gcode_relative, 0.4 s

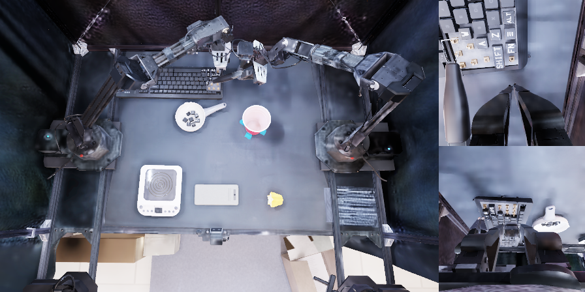R 250 -80 118, -1 65 -76, -100 -3 -1, 23. L 316 -16 76, 0 0 -100, 100 -3 0, 0. Camera -254 -15 1004, 25 1 -97, 1 -100 -1

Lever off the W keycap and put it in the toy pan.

T1 G91 G1 X-0.9 Y-0.5 Z-4.1 A0.0 B0.0 C-0.5 S0.0
T2 G91 G1 X0.1 Y-0.8 Z-19.2 A-0.1 B-0.1 C0.1 S0.0
